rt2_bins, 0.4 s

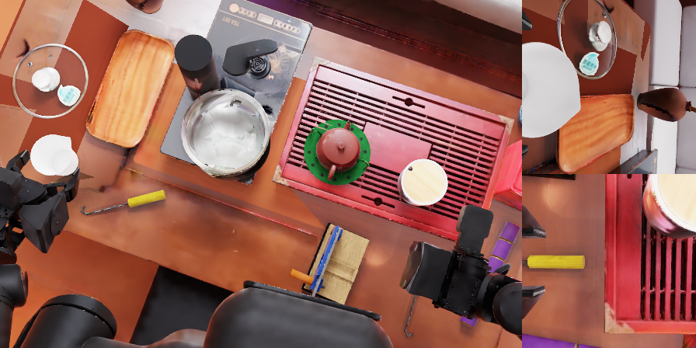R 222 -289 87, 10 -2 -99, -11 -99 1, 45. L 284 492 54, 86 -10 -49, -12 -99 0, 103. Camera 156 37 1252, 15 3 -99, 21 -98 0

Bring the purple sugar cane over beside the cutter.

0 128 128 128 128 128 128 142 107 130 165 128 128 128 3
